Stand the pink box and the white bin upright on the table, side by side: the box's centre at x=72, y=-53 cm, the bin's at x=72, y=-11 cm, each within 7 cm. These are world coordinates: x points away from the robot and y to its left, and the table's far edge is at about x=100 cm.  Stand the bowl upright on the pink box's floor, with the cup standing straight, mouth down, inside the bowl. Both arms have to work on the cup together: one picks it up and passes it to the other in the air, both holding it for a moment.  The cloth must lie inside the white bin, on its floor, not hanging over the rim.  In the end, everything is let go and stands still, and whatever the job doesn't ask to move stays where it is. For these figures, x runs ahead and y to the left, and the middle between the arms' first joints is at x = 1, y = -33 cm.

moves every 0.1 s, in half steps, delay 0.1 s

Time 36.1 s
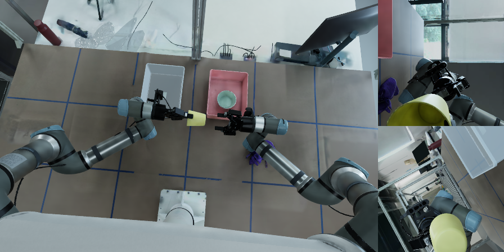C576 R530746318401500510495587450086 L504739323599513490513401499004

hold
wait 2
R476506504
R453510512
R429512515
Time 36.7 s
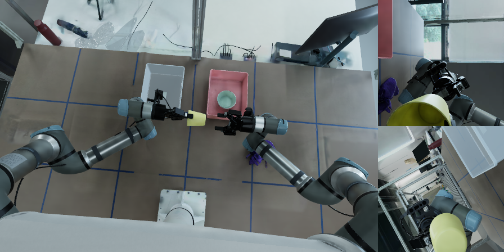C576 R529746318401500510495587451086 L504739323599513490513401499004

R413510518
R413508514
R417504512
R432504508
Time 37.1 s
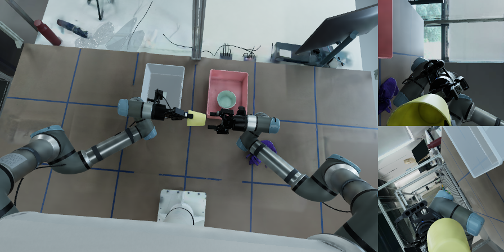C576 R520747320401500510495587450086 L504739323599513490513401499004

R444502507
R462502504500500500460
R478500502500500500460
R488500501500500500460
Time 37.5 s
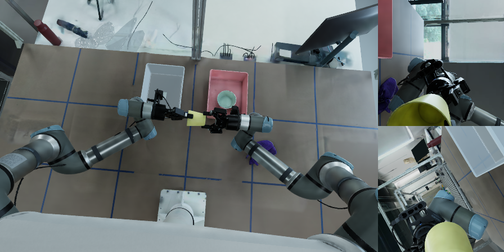C576 R513747321400500510495587450086 L504739323599513490513401499004

R496500500
R498500500500502500460
R500502500500502500460
R500502500500500500460
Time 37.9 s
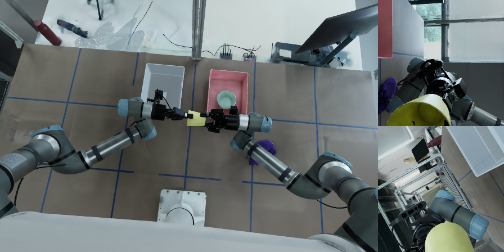C576 R512747321401500510495587450060 L504739323599513490513401499004

R500502500500500500460
R500502500500500500460
hold
L500498500500500500520
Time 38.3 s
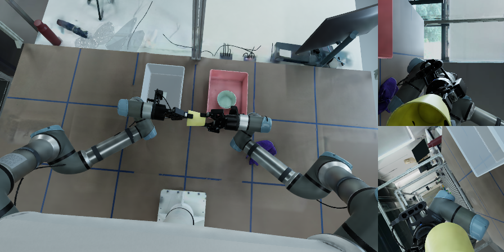C576 R512747321401499510494587451060 L504739323599513490513401499004

L500498500500500500520
L500498500500500500520
L500498500500500500520
R520500498 L472498503500500500507
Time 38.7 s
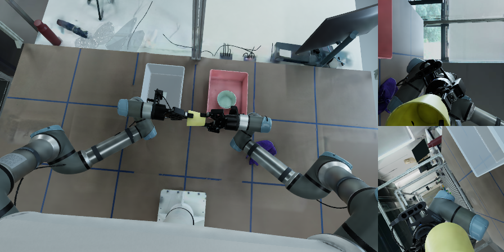C576 R512748321401499510494587451060 L504739323599513490513401498021

R540500496 L444494505
R563510504499500492490 L400494507501500508500
R580516515499500484490 L364492509501500516500
R586532534496500462490 L328500506503500534500
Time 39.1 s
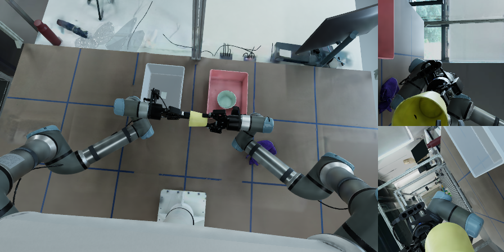C576 R516748321401500510495587450060 L498738324599514490514401498024

R585548548495500444490 L300508505504500548500
R582560565493500426490 L281516498506500560513
R579568575492500416490 L269522495506500566513
R576574581490500411490 L264528490507500570529
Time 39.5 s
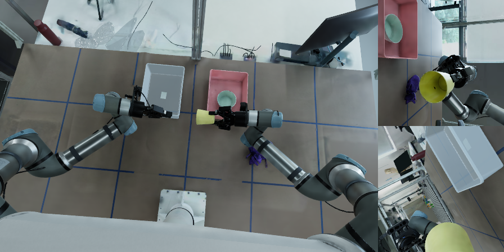C576 R525754326403521510513585449060 L476739325595531490531405496024

R574576585489500409490 L262530488507500572529
R572576588489500407490 L260532486505500572532
R572578588489500407490 L259532484505500572531
R570578588489500405490 L259532484505500570532
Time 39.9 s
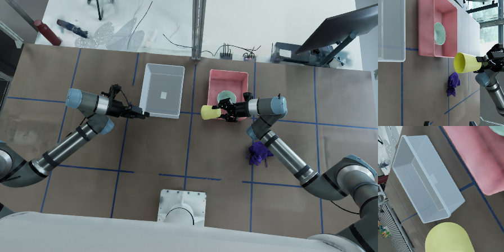C576 R533764337418557509544572446060 L447743324581558492558419493053

R568576588489500405490 L261532482505500570530
R568578588489500403490 L277530483504500564520
R573578590489500401490 L292528483504502560518
R573578590489500401490 L326524484503502550500
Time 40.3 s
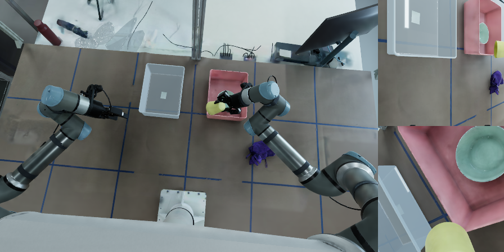C576 R540774348445583507566548443060 L419747323561579495579439492083

R572576588489498401490 L354520486502502542500
R566572578488498415490 L401514489501502528500
R559566571489498427490 L437508492500500518500
R552558565493498450490 L465504495501500510500
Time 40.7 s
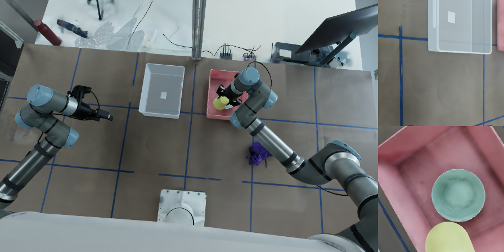C576 R549784359482598503579516441060 L401749322545589496589455491087

R544554562495498468490 L484502498
R532538545498500482490 L492502499
R521526530499500492490 L496502500
R512514519
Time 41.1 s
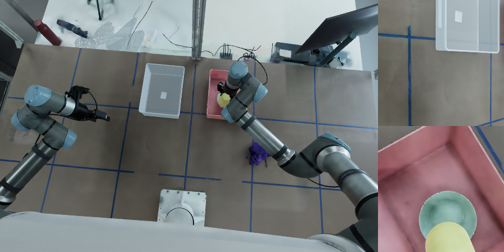C576 R554790366499600500581501441060 L398749321542590496590457491087

R507504511
R505500508
R503498506
R503496506
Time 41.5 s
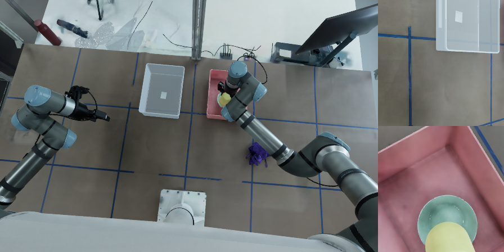C576 R555792367500600500581500441060 L398749321542591496590457491087

R503496506
R503496506
R502496504
hold
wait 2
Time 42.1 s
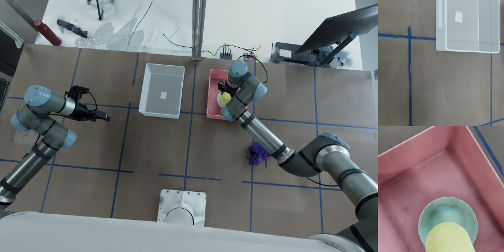C576 R555791368500600500581501441060 L398749321542591496590458491087

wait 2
R509522509
R520544520
R525568526
R527586528
R520588520
R511588511
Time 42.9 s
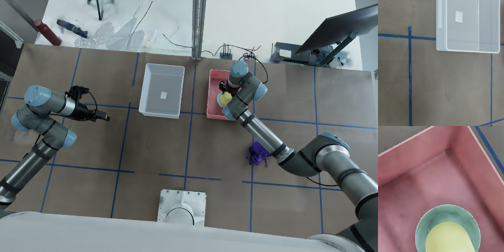C576 R558798371500600500581501441060 L397749321542591496590458491087

R504576504
R500564500
R498544498498500500520
R496530496498500500520
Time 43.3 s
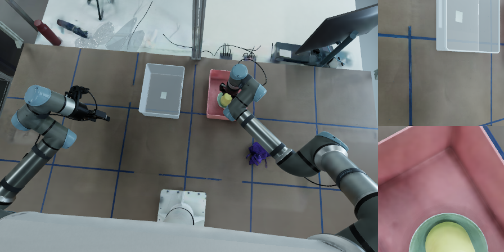C576 R560807373500600501581501441060 L398749321542591496590458491087

R496518496498500500520
R496512496498500500520
R496480496498498500520
R496452496500498500506
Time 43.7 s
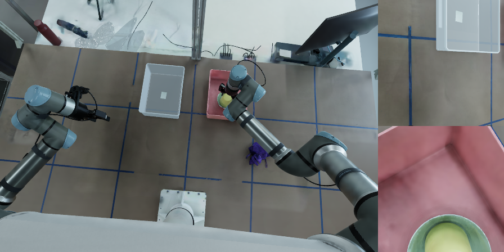C576 R560809373500600500581500441077 L398749321542591496590458491087

R511416467500502498500
R529386443502506498500
R558398394502516498500
R579418354502522498500
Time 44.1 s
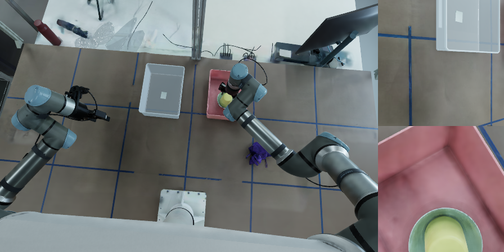C576 R560801369500600500581500441080 L398749321542591496590458491087

R594448324502526498500
R604472305504530496500
R605492293504530496500
R607502289504532496500
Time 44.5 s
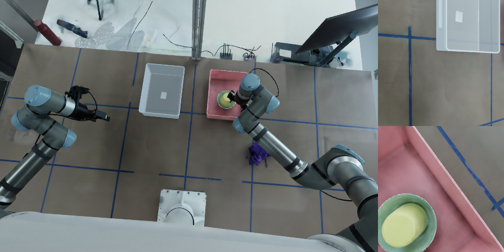C576 R571794351501600501574500433080 L398749321542591496590458491087

R607506287504532496507
R609508287502532496507
R607510289502532498507
R607510291502532498507
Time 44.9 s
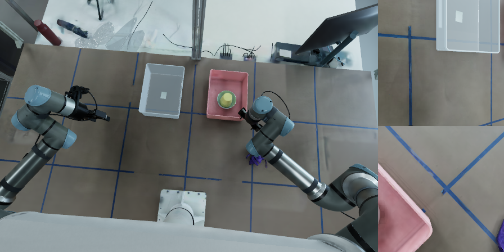C576 R584795325503600502564500424081 L398749321542591496590458491087

R598508306504528498500
R592506319504526498500
R576504348504522498500
R563502374502518498500
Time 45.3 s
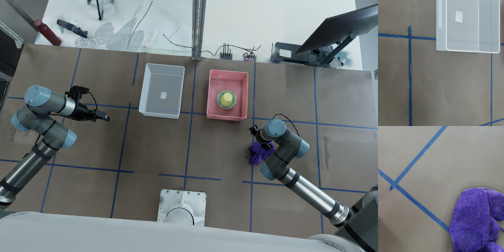C576 R596796302504600503555500416087 L398749321542591496590458491087

R542500414502512498500
R525500445500508498500
R513498471
R507498485
